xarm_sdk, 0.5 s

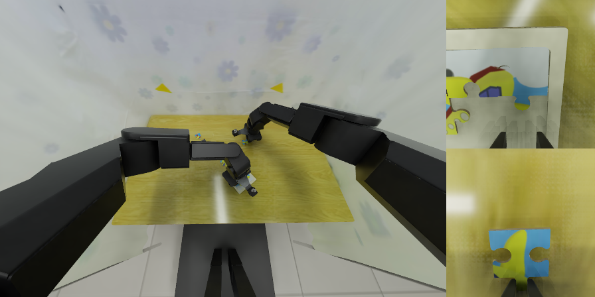R 601 -131 12, 1 -1 -100, 99 14 1, 6. L 380 -37 27, 2 -2 -100, -60 80 -3, 18. Base. Camera 218 25 596, 49 -1 -87, 0 -100 1
right.set_servo_cartesian([601.2, -131.4, 12.2, 179.5, 0.4, 98.1])
right.set_gripper_position(53)
left.set_servo_cartesian([380.1, -37.0, 27.3, -178.6, 0.0, -143.3])
left.set_gripper_position(150)
base.move(0.0, 0.0, 0.0)

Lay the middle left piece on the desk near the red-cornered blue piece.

right.set_servo_cartesian([601.1, -132.8, 12.5, 179.6, 0.9, 98.0])
right.set_gripper_position(154)
left.set_servo_cartesian([371.2, -43.9, 21.9, -178.3, -0.2, -142.0])
left.set_gripper_position(152)
